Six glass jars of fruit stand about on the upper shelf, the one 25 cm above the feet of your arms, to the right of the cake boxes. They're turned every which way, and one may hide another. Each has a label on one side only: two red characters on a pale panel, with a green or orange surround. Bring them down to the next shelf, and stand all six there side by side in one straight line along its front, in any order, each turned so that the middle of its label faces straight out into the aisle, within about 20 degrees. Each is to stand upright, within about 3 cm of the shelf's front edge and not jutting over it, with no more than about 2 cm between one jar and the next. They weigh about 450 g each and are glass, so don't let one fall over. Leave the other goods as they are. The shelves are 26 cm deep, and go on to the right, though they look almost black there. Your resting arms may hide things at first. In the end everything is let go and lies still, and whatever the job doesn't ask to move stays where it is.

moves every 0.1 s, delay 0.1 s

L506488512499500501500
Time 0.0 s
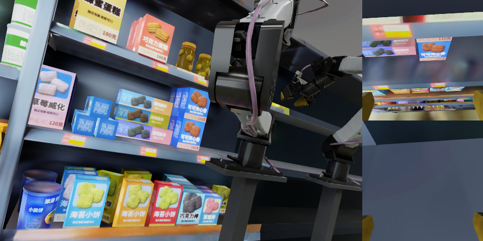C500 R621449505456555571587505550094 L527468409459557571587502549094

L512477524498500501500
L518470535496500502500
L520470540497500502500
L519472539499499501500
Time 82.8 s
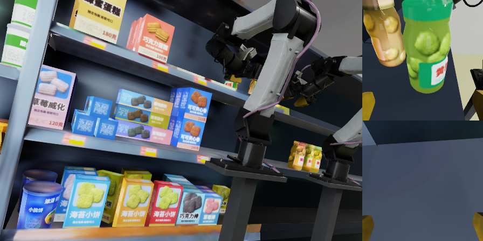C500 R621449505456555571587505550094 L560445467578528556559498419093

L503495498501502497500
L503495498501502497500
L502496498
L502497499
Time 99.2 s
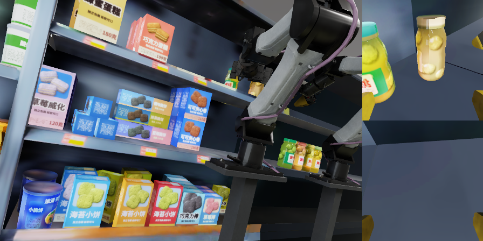C500 R621449505456555571587505550094 L558440473533510594594501467093

L476522506488504499500
L471520509488502498500
L476521507488503498500
L486522509489504498500
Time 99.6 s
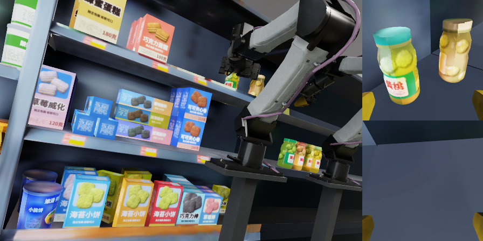C500 R621449505456555571587505550094 L548439476532511594595502468093

L492524511489504497500
L494526512489503497500
L494525511490502497500
L493523508491501497500
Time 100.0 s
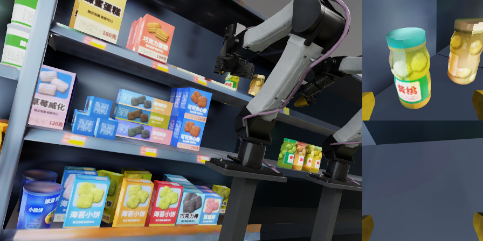C500 R621449505456555571587505550094 L545439480533513593594502466093

L494522507491501497500
L495522506491501497500
L495523506490501497500
L495524506490501497500
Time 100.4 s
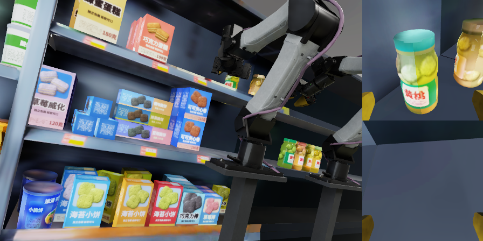C500 R621449505456555571587505550094 L543438483533512594594503466093

L495524505490500497500
L497525503490501497500
L498525501489501496500
L498524500489501496500
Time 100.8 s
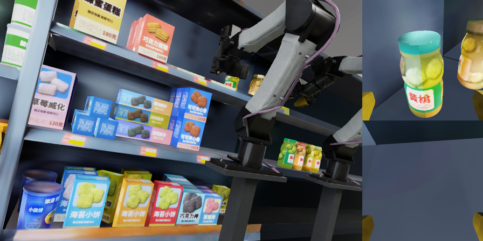C500 R621449505456555571587505550094 L542438485533511594594504466093

L498525499489500496500
L499526499489500496500
L499527499489500496500
L499527499489500496500
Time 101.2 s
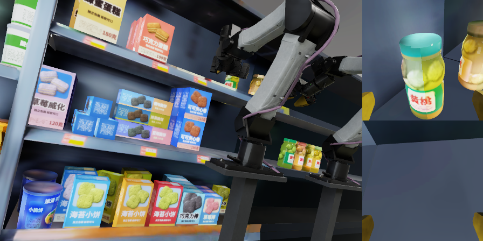C500 R621449505456555571587505550094 L542438485533511594594504466093

L500525498489501496500
L501521498491501496500
L502516497493501497500
L502511498495500498500
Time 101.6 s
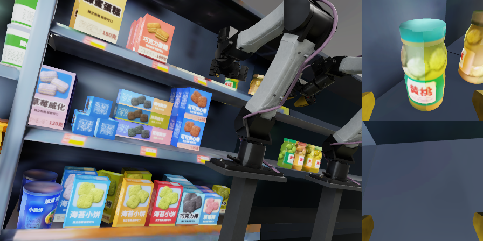C500 R621449505456555571587505550094 L542442485534516593594500466093

L501508498497500499500
L501505499
hold
hold
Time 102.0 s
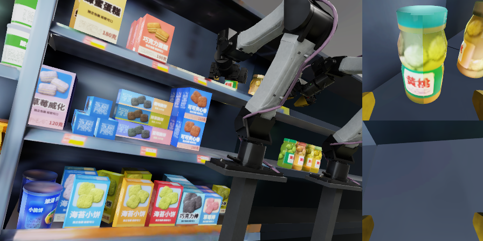C500 R621449505456555571587505550094 L542445484534520592594497466093

L500497500
L500498500
L500498500
L500498500
L500498500
L500497500
L500497500
L500498500
L500498500
L500498500
L500498500
hold
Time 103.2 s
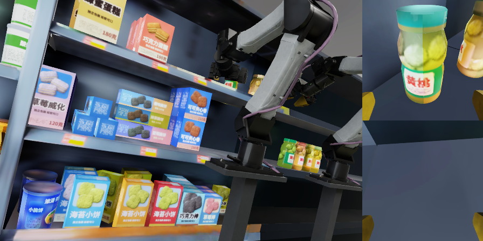C500 R621449505456555571587505550094 L542445484534519592594497466093

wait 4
L502496514502498500500
L505491529504497501500
L504491530504496501500
L505493535502497500500
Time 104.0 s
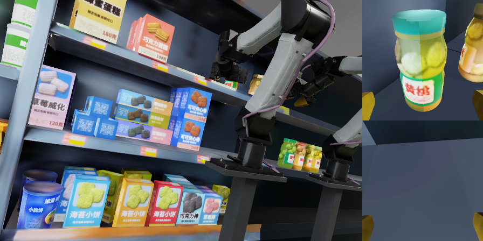C500 R621449505456555571587505550094 L545445489535518592594500465093

L505492535502497499500
L506492533502498499500
L507495527
L502495516501498498460
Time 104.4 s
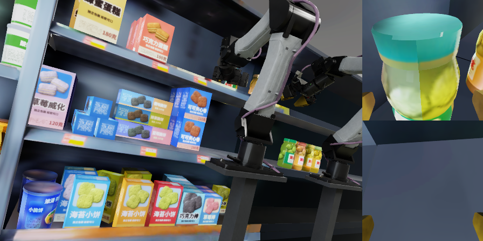C500 R621449505456555571587505550094 L548446498535518592594500465093

L499492510501498499460
L498492507501499499470
L499492506501499499484
L502488498503492498484
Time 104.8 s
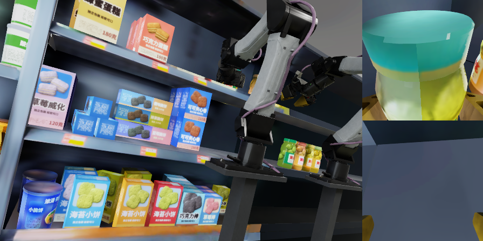C500 R621449505456555571587505550094 L548446499534518592594500466062

L506484490504485498484
L515482477505481498490
L520480468506479497490
L516479470507480497490
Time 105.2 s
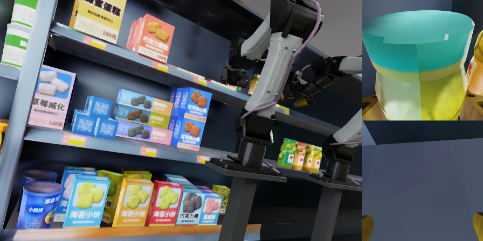C500 R621449505456555571587505550094 L554446493522519596597500478062

L514479473508480496490
L512479474508480496490
L509478478508481495490
L513482478507484495490
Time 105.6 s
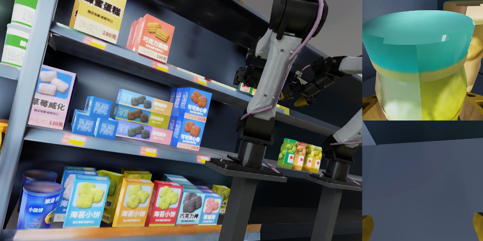C500 R621449505456555571587505550094 L563446485512519598599500488062

L514486479505484495490
L507486484505486496490
L508493485503489497490
L507500486501491498490
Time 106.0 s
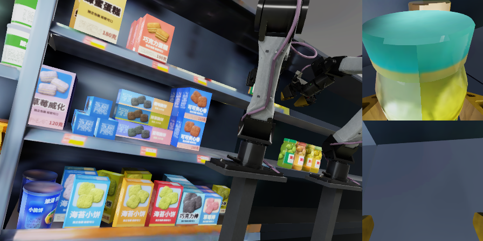C500 R621449505456555571587505550094 L572446479505519598600500495062

L505500490501493498533
L504499493501497498533
L497500498501498498524
L496501499
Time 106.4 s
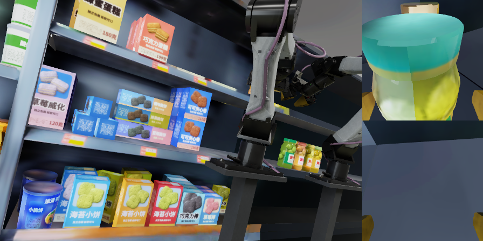C500 R621449505456555571587505550094 L576445476502518598600500498093

L498504488498501500500
L499507477495504501500
L501503471494512502500
L505501472493520503500
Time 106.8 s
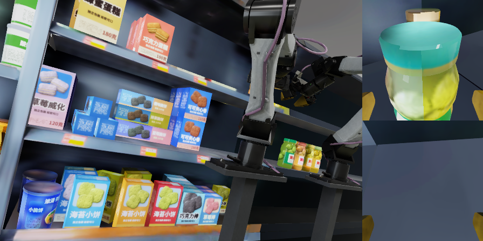C500 R621449505456555571587505550094 L575443473504516599600499497093

L506504477491526505500
L504504480490529506500
L504501482490531506500
L505500481491534506500
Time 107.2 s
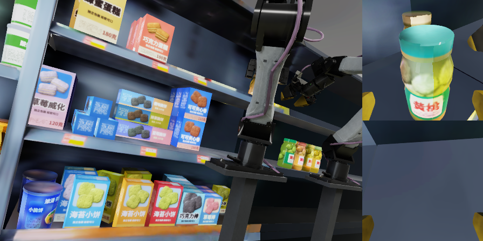C500 R621449505456555571587505550094 L571440467520520596598500480093

L505501481492535505500
L505502479492536504500
L505501479494537502500
L503502479494537501500
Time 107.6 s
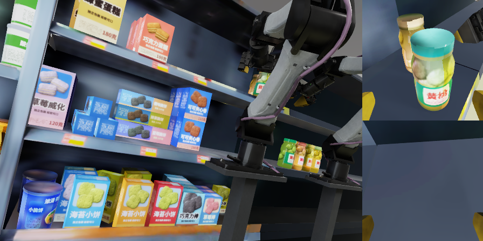C500 R621449505456555571587505550094 L566436464540526588591504458093

L501503480497536499500
L500502480500535497500
L501506486501532494500
L501506491502529491500
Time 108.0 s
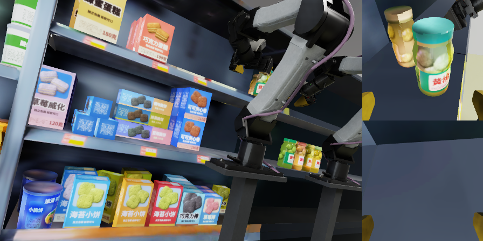C500 R621449505456555571587505550094 L559439464563531571574503433093

L506502491503522491500
L510502493502515492500
L514501493501510494500
L514501497500508495500
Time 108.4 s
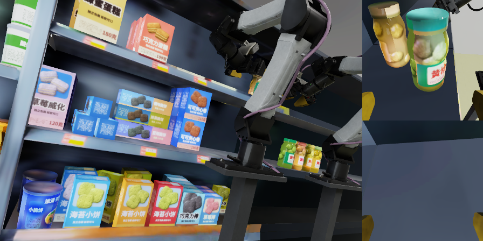C500 R621449505456555571587505550094 L559441465573528562564502423093

L512505500498506495500
L509507502497505495500
L507508503496505494500
L507509504495504494500
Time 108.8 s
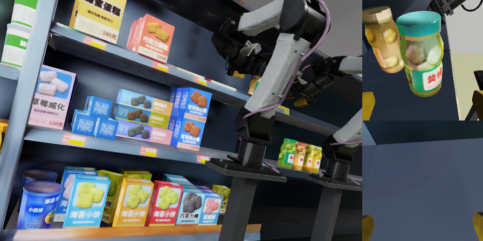C500 R621449505456555571587505550094 L561441465576527559560504420093

L507510504495504494500
L507507501496503495500
L505506499495502495500
L504505498495502495500
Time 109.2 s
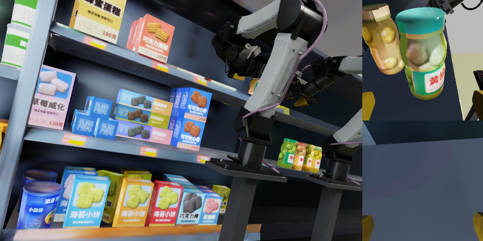C500 R621449505456555571587505550094 L562442467577527558559504419093

L503505497495502495500
L503505497495502495500
L503505497495502495500
L504504497495502495500
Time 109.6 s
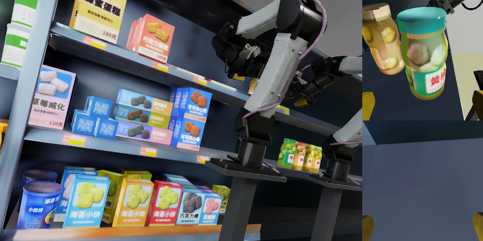C500 R621449505456555571587505550094 L562443468578527557559503419093

L504503496496502496500
L503502497497501497500
L502501498
hold
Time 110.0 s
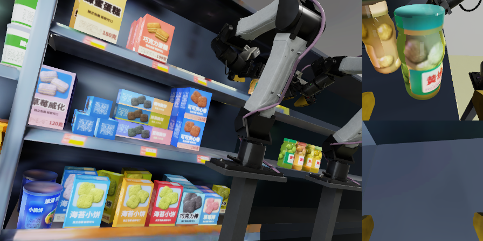C500 R621449505456555571587505550094 L563444467579526555558499418093

hold
hold
hold
L505501509
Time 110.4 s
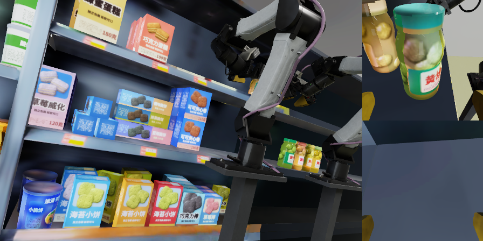C500 R621449505456555571587505550094 L563444467579526555558497418093

L511504519501501501500
L520506525502502502500
L522506531502501503500
L512504526503498503500
